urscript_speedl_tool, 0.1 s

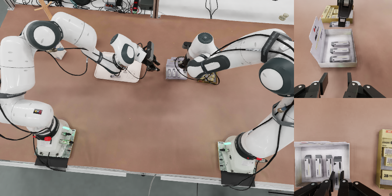R 269 1007 655, -1 99 15, 100 2 -5, 14. L 90 1010 672, 71 71 -5, -7 0 -100, 40. Camera 1085, 2 91 41, 100 -2 0

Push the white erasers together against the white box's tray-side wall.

speedl(in_tool([-0.006, 0.000, 0.070, 0.00, -0.03, 0.02]), a=5) # right
rq_move(255) # right
speedl(in_tool([-0.027, 0.001, 0.115, 0.00, 0.00, 0.00]), a=5) # left
rq_move(138) # left
